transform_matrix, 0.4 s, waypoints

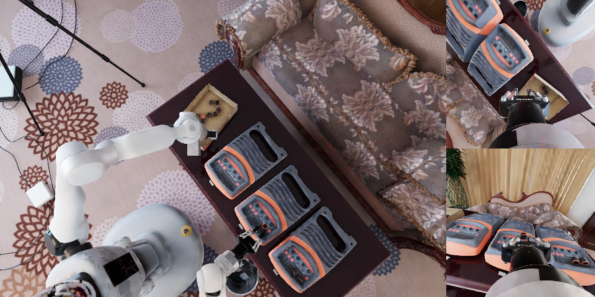R 603 -165 144, 90 11 -43, 19 -97 15, 20. L 634 265 125, 28 -3 -96, -78 58 -24, 32. Camera 500 -24 1447, 11 16 -98, 84 -55 0
right matrix: 0.402 0.186 0.896 0.603 0.215 -0.971 0.105 -0.165 0.890 0.151 -0.431 0.144; gripper: 0.020
left matrix: -0.564 -0.779 0.275 0.634 -0.814 0.580 -0.027 0.265 -0.139 -0.239 -0.961 0.125; gripper: 0.032

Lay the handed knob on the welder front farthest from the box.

right matrix: 0.598 0.025 0.801 0.611 0.021 -1.000 0.015 -0.283 0.801 0.008 -0.598 0.148; gripper: 0.006
left matrix: -0.814 -0.388 0.432 0.652 -0.380 0.919 0.110 0.338 -0.440 -0.074 -0.895 0.098; gripper: 0.034
